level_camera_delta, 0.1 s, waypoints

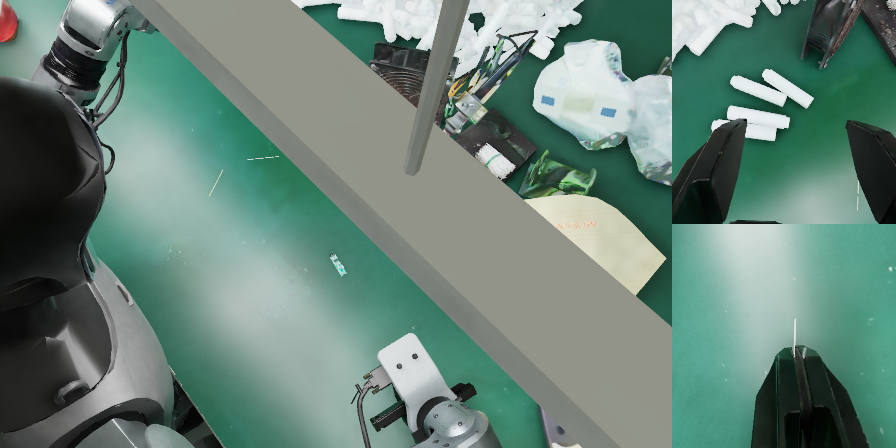R 81 710 75, -27 87 42, 87 3 49, 0. L -110 577 506, 78 60 18, 27 -6 -96, 58. Camera 722, 0 92 38, 100 0 0

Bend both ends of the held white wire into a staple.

R502485503502501498500 L507499471502503493498
